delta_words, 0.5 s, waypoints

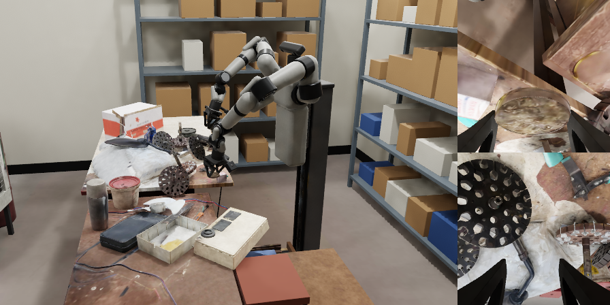R -107 615 2085, -35 93 -13, 35 0 -94, 43. L -70 760 1805, -20 96 19, -68 0 -74, 55. Camera 820, 0 34 94, 100 0 0

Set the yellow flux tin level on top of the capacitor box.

R right 0 open 1 L right 23 up 17 away 41 ccw 7 tipleft 1 close 40
